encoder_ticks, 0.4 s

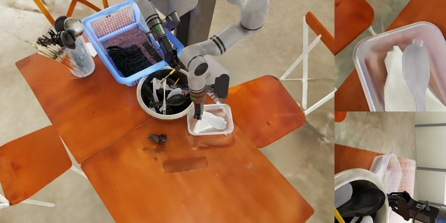R joints 70 122 -143 -86 -164 -31 123, 235 313 199, 19 89 -42, -4 44 90, 4. L joints -25 -56 125 77 102 77 42, 257 486 70, -9 15 -98, 85 52 1, 14. Camera 629 697 916, -30 -33 -89, -75 66 0
2841,3438,421,1071,181,1696,3446,4,1765,1412,3470,2927,3213,2928,2529,14

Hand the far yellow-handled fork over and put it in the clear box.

2847,3435,418,1073,177,1698,3452,0,1780,1383,3452,2915,3245,2928,2534,30
